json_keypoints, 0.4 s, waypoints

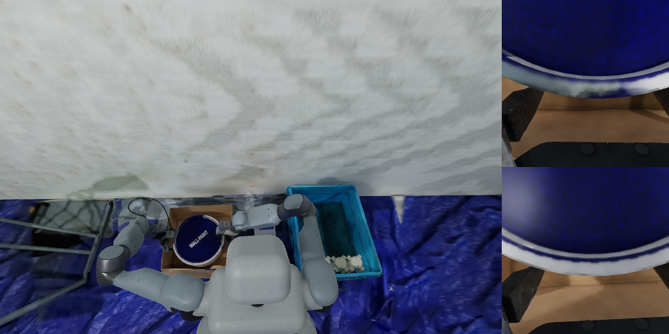R 383 173 160, -1 41 -91, 100 0 -1, 101. L 381 453 167, -1 -41 -91, -100 -1 1, 101. Camera -111 18 1650, 56 -2 -83, -5 -100 -1
{"right": {"points": [383.7, 124.6, 269.4, 322.3, 173.4, 160.2, 443.7, 173.4, 159.3]}, "left": {"points": [381.4, 501.7, 276.4, 320.1, 451.9, 167.6, 441.5, 453.6, 166.1]}}

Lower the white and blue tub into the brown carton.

{"right": {"points": [383.4, 129.6, 264.2, 322.4, 182.0, 156.4, 443.8, 181.9, 155.9]}, "left": {"points": [384.2, 496.1, 264.8, 323.1, 444.0, 156.8, 444.5, 443.5, 156.7]}}
